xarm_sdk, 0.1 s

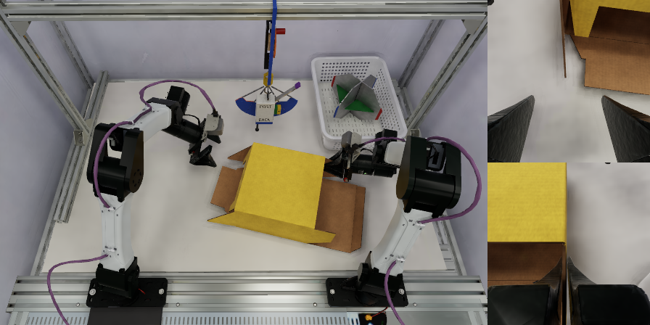R 349 -222 70, 24 96 -18, 97 -24 0, 2. L 404 92 65, -8 -82 -57, -100 10 1, 82. Camera -167 1 954, 51 1 -86, 0 -100 -1
right.set_servo_cartesian([348.8, -222.4, 69.8, -179.4, -79.9, 75.4])
right.set_gripper_position(24)
left.set_servo_cartesian([404.5, 92.2, 64.8, 179.5, -55.1, -95.2])
left.set_gripper_position(833)

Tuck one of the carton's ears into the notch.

right.set_servo_cartesian([347.3, -221.0, 64.9, -173.5, -79.2, 69.8])
right.set_gripper_position(0)
left.set_servo_cartesian([401.2, 88.2, 64.8, 179.0, -55.2, -95.3])
left.set_gripper_position(847)
